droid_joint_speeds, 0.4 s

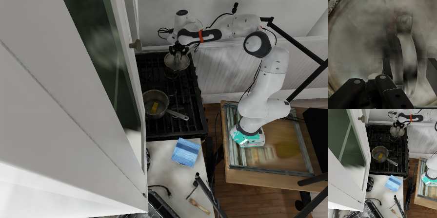R joints -86 34 49 -95 -28 116 -121, 468 -477 152, 0 0 -100, -100 -5 0, 41. Camera 464 556 1129, 5 -51 -86, -99 -10 0

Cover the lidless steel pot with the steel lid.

[0.00, 0.00, 0.00, -0.01, 0.00, 0.00, -0.01, 1.00]
